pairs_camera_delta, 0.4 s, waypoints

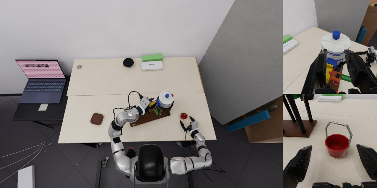R 341 197 1092, -39 -70 60, 92 -35 19, 80. L 77 46 853, 78 -41 48, 60 71 -36, 30. Camera 1116, -1 -44 -90

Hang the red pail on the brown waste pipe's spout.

R: position x=+4 y=+9 z=+5 rotation rx=-1.2 ry=+1.0 rz=-0.1 grip=+1 | L: position x=+0 y=+0 z=+0 rotation rx=+0.0 ry=+0.0 rz=+0.1 grip=+1
